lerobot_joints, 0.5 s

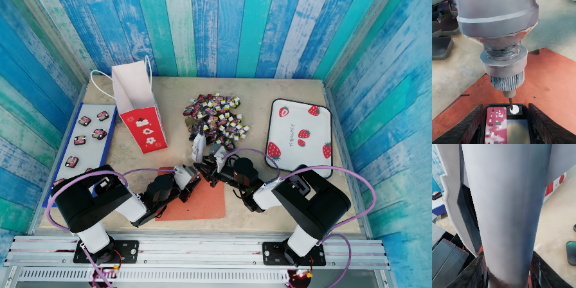R joints 41 102 25 66 -21 11, 278 11 108, 47 87 -17, 83 -50 -25, 32. L joints -48 106 17 64 -2 0, 255 31 15, 63 -65 -43, -72 -70 0, 37. Camera -45 -38 839, 47 -1 -88, 1 -100 2
{"right_j1.pos": 40.7, "right_j2.pos": 101.7, "right_j3.pos": 25.1, "right_j4.pos": 66.3, "right_j5.pos": -20.7, "right_j6.pos": 10.7, "right_grip.pos": 35, "left_j1.pos": -48.0, "left_j2.pos": 106.5, "left_j3.pos": 16.7, "left_j4.pos": 64.2, "left_j5.pos": -1.8, "left_j6.pos": -0.4, "left_grip.pos": 41}

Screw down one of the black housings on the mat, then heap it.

{"right_j1.pos": 40.7, "right_j2.pos": 100.5, "right_j3.pos": 25.7, "right_j4.pos": 68.5, "right_j5.pos": -20.7, "right_j6.pos": 10.7, "right_grip.pos": 0, "left_j1.pos": -48.0, "left_j2.pos": 107.5, "left_j3.pos": 17.4, "left_j4.pos": 61.0, "left_j5.pos": -0.9, "left_j6.pos": -0.1, "left_grip.pos": 38}
